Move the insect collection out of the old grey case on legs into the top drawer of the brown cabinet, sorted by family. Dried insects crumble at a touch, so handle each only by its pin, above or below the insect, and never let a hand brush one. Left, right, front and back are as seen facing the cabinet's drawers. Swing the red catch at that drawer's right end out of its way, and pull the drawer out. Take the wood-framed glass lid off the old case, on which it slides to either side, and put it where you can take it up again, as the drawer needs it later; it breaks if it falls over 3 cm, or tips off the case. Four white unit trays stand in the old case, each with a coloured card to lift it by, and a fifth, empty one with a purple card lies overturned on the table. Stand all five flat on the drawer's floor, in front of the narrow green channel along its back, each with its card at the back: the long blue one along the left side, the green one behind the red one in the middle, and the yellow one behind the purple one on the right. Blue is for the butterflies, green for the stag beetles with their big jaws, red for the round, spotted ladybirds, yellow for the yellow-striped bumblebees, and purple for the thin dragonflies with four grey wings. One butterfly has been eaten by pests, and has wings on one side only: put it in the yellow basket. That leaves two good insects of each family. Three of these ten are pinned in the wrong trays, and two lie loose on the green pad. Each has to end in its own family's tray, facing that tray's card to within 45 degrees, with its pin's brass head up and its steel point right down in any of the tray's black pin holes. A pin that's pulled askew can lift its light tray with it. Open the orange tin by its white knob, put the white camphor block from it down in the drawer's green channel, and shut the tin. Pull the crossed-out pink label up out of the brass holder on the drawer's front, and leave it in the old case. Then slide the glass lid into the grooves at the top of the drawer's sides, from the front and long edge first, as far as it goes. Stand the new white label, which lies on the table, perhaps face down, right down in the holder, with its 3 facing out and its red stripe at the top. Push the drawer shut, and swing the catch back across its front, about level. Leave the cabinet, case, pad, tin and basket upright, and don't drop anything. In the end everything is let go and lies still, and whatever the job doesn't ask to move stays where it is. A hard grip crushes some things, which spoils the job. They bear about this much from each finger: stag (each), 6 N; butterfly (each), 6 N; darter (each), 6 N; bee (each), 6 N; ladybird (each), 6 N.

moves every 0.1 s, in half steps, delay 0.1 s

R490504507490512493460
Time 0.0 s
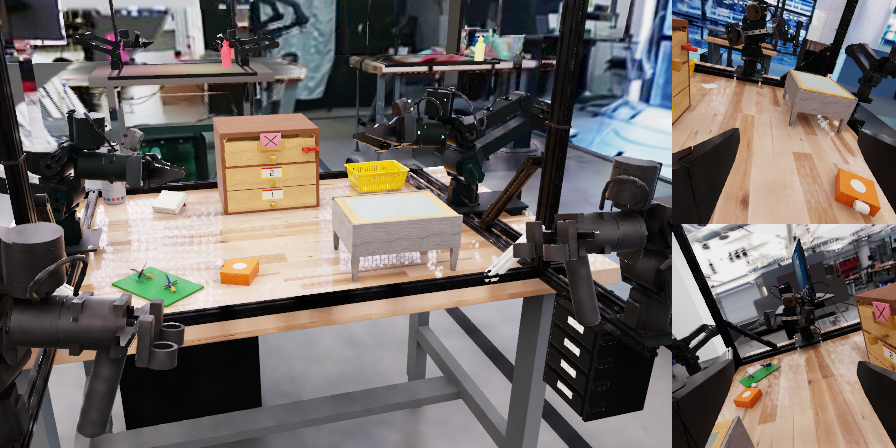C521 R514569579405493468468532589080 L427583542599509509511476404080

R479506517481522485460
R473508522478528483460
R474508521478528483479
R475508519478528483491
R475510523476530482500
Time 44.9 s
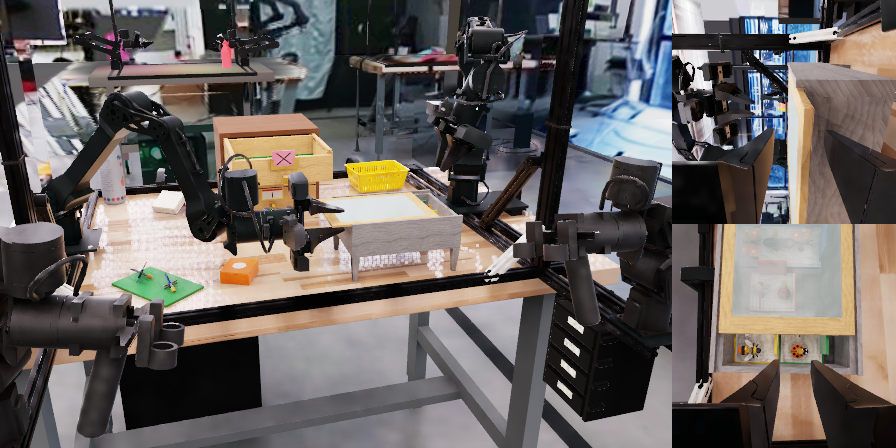C521 R551578536459591488474501597018 L507595509597503523498600498034

R503484502497500510500
R502486504498500509500
R503488502500500507500
R502490501498500506500
R502490501498500506500
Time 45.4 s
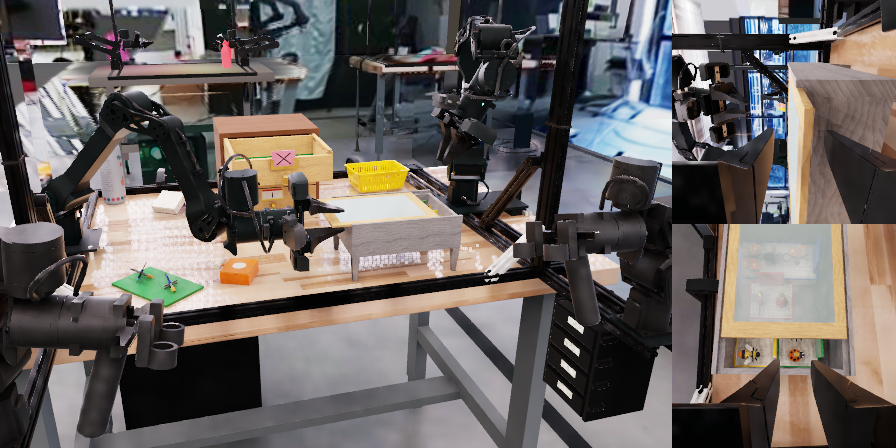C521 R552574536452587487474500597018 L507595509597503523498600498034

R500490503498502506500
R502492501
R502496501
hold
hold
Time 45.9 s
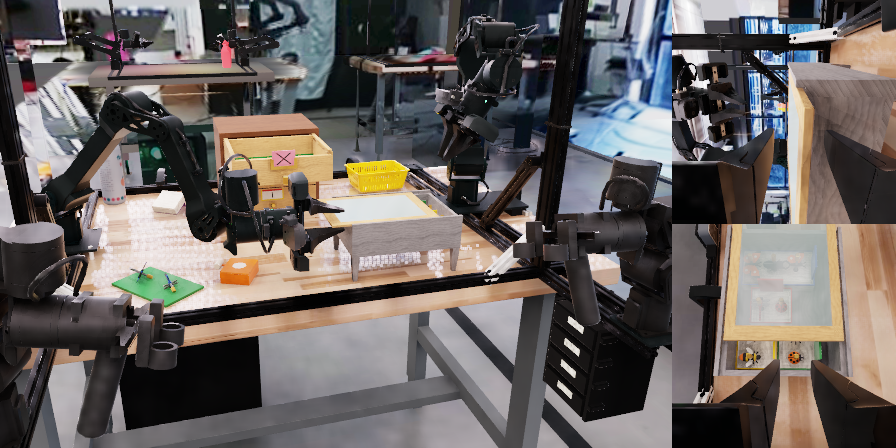C521 R552573536450585487475500597018 L507595509597503523498600498034

hold
L497500500
L496502499
L496502502500498500466
L499500502500500500466
L500500500500500500478
hold
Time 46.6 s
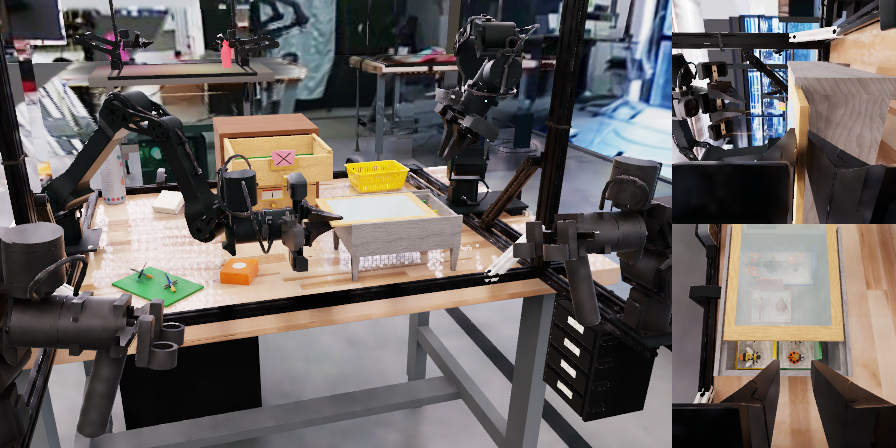C521 R552573536450585487475500597018 L507595509597503523498600498005

hold
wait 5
L496474499
L491452498
L470430513
L449424527
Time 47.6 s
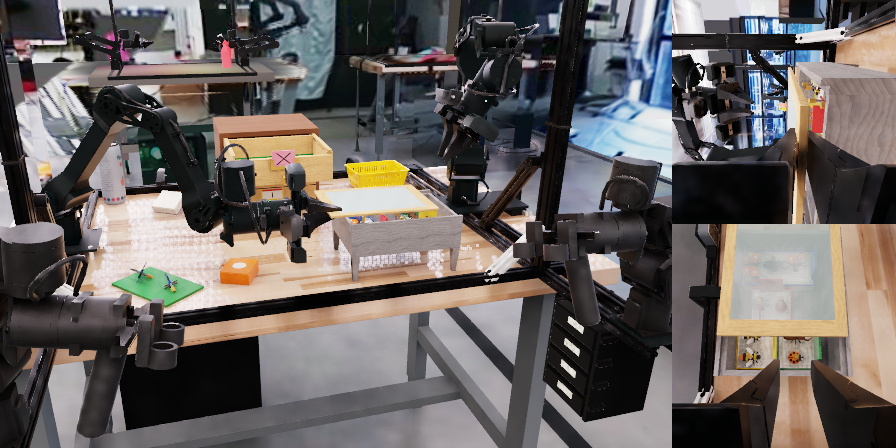C521 R552573536450585487475500597018 L504587509597503523498600498005

L448424551
L457426570502502501496
L461428581
L460432582502504501496
L459436584500504503496
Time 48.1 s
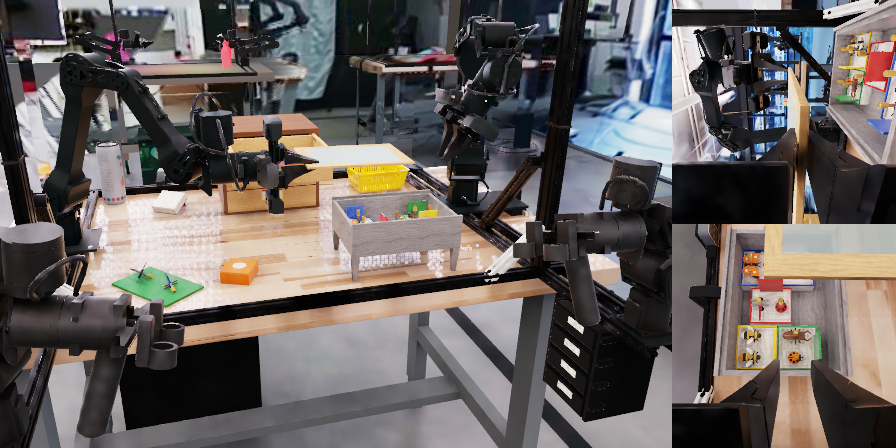C521 R552573536450585487475500597018 L494570524597503522497600498005

L457438586502504504496
L460450575
L463458562
L466464555500502500496
L479478534
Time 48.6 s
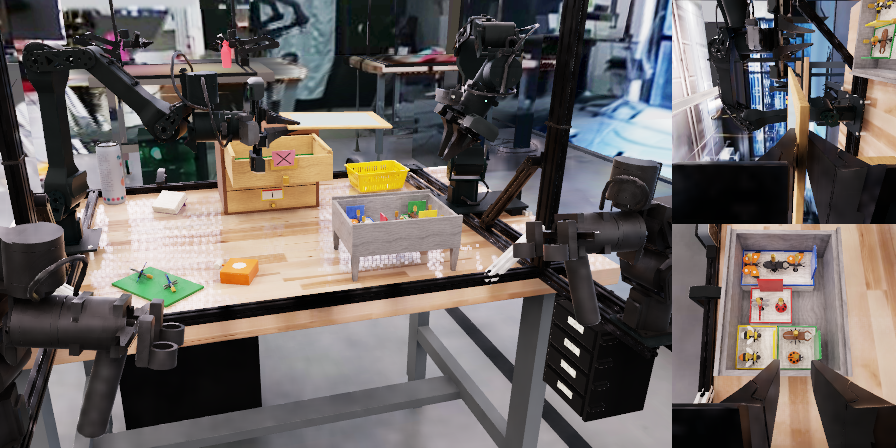C521 R552573536450585487475500597018 L485557543598505520495600498005

L476482535
L467480543
L458472558500502500496
L473482535
L470492533
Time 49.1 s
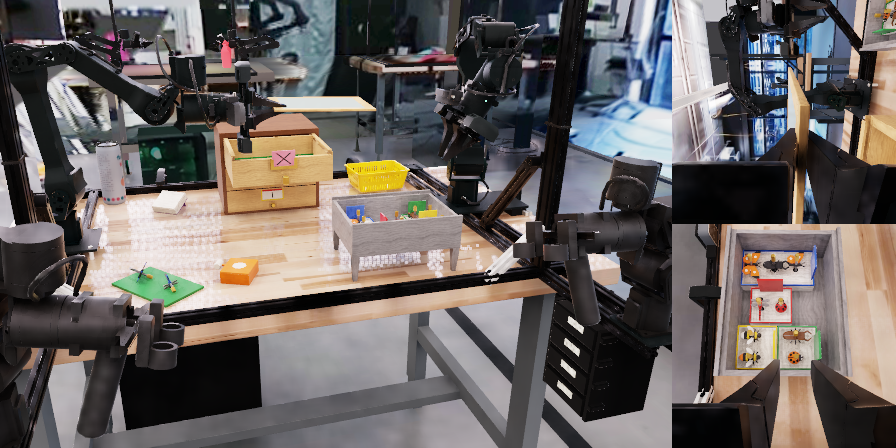C521 R552573536450585487475500597018 L477551554598505519495600498005

L458496541
L446494554500498500496
L467496530
L467504530
L455512539500498500496
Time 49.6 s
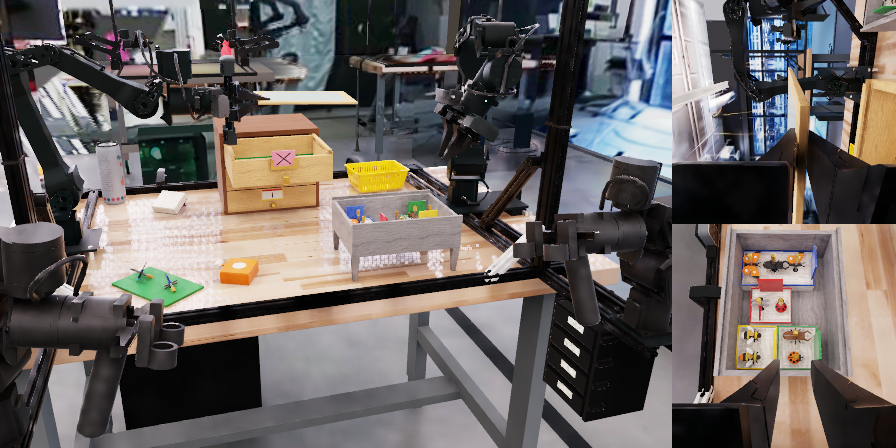C521 R552573536450585487475500597018 L468550563598505519495600498005

L444514550500496500496
L465508529
L468512529
L459518537498498499496
L450524550
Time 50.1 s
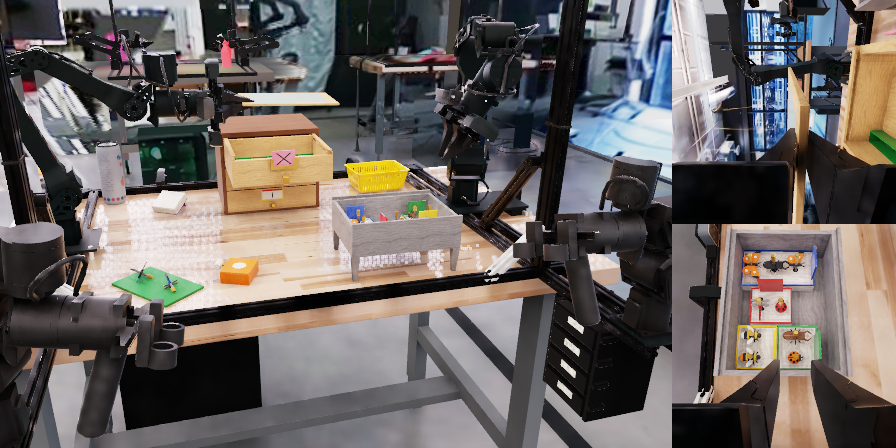C521 R552573536450585487475500597018 L457553574598505522496600497005

L469514531
L469514534501498498496
L463516542
L453522555
L472516534
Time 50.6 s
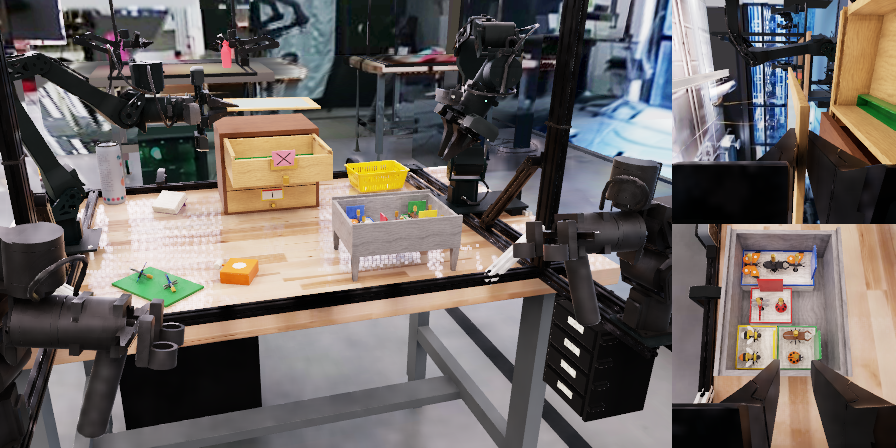C521 R552573536450585487475500597018 L448557584597504523497600497005

L473516535502498501496
L465516546
L455522556
L471514535
L470516533
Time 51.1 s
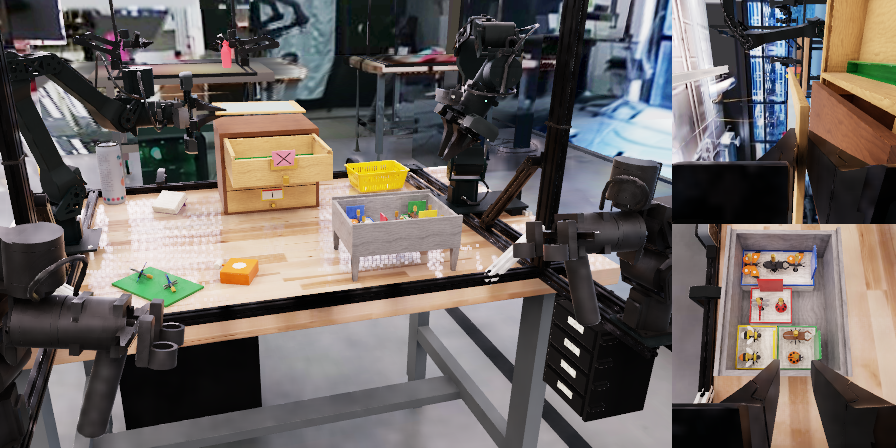C521 R552573536450585487475500597018 L439561595597504524497600497005

L465522539500498500496
L460522543
L470518533
L484510518
L489510512503500500496
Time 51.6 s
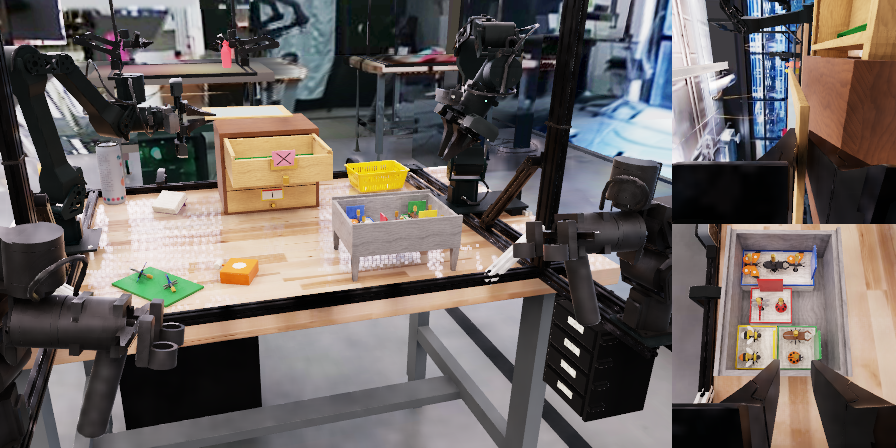C521 R552573536450585487475500597018 L431566604597503525497600497005

L488514513
L485516513
L488514509
L492510507
L496510505
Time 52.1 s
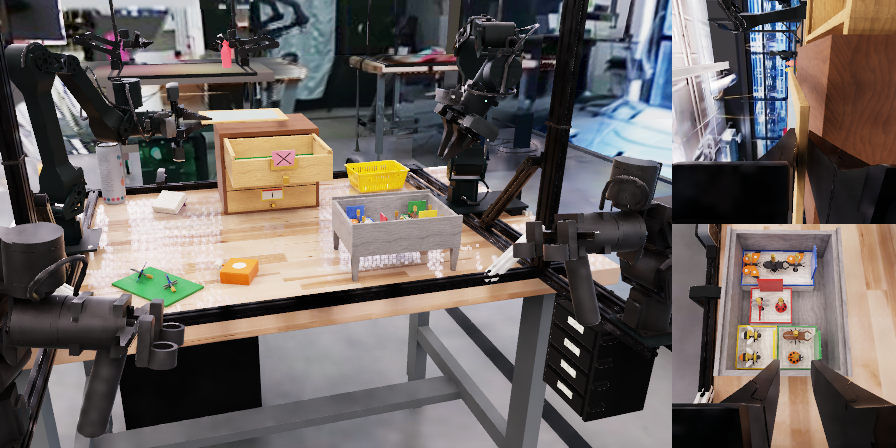C521 R552573536450585487475500597018 L429569607597503525498600497005

L499512502
L500512500
L500510500
L500512500
L500508500
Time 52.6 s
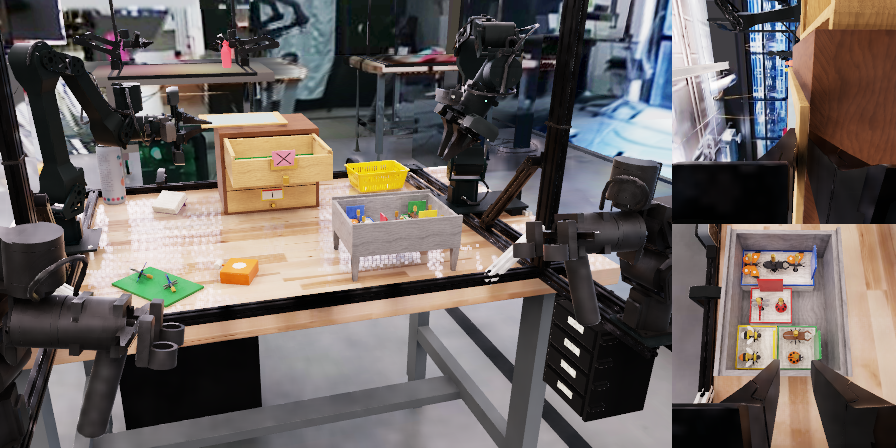C521 R552573536450585487475500597018 L428571607597503525498600498005

hold
hold
hold
hold
R471512495501500496500 L500502500500498500526
R447526490503498490500 L500502500500498500526
